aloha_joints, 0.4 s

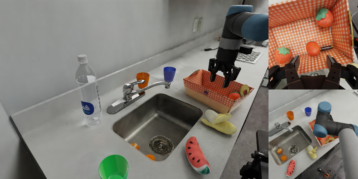R joints -229 -87 120 -123 -90 65, 394 -255 129, -1 0 -100, -91 42 1, 59. Camera 250 454 457, 59 -62 -51, -73 -68 -1
[-4.003, -1.517, 2.096, -2.144, -1.574, 1.141, 0.69]

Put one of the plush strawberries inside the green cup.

[-4.002, -1.497, 2.111, -2.181, -1.574, 1.141, 0.69]
